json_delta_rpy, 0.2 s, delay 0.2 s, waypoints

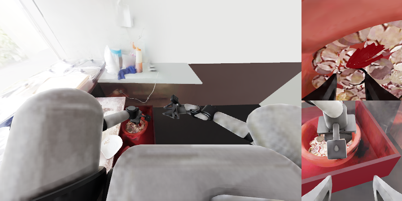R 435 -39 36, 22 87 -44, 97 -25 -1, 45. L 447 170 -131, 2 7 -100, -98 18 -1, 31. Base. Camera 64 58 513, 70 0 -71, 0 -100 0

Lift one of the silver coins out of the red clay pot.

{"right": {"position": {"x": -0.4, "y": 0.1, "z": -0.1}, "rotation": {"roll": 0.2, "pitch": 0.4, "yaw": 0.5}, "grip": 0.51}, "left": {"position": {"x": 0.0, "y": -0.3, "z": 1.3}, "rotation": {"roll": 0.0, "pitch": 0.4, "yaw": 0.2}, "grip": 0.20}, "base": {"forward": 0.0, "left": 0.0, "turn_left": -0.1}}
